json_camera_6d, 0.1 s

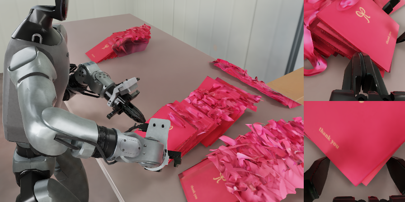R 19 150 741, 14 26 95, 97 14 -18, 82. L -28 56 829, 74 64 -19, -55 42 -72, 0. Camera 522, 0 -86 -52
{"right": {"position": [0.019, 0.150, 0.741], "rotation": [0.180, -0.956, 0.234, 0.973, 0.138, -0.183], "gripper": 0.082}, "left": {"position": [-0.028, 0.056, 0.829], "rotation": [0.383, -0.639, -0.667, -0.551, 0.421, -0.720], "gripper": 0.000}}

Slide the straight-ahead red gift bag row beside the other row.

{"right": {"position": [0.019, 0.150, 0.741], "rotation": [0.179, -0.956, 0.233, 0.973, 0.138, -0.183], "gripper": 0.082}, "left": {"position": [-0.029, 0.055, 0.833], "rotation": [0.386, -0.634, -0.670, -0.549, 0.426, -0.719], "gripper": 0.000}}
